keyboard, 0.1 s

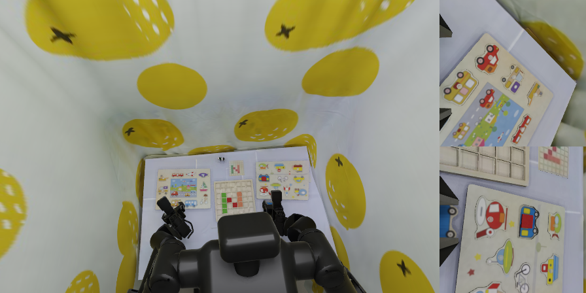R 240 1200 211, -4 83 56, 100 0 7, 38. L -261 1158 172, -36 82 44, 78 0 63, 79. Camera 1249, -2 91 41, 100 2 0

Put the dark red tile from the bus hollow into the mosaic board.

R> f1 w18 z8
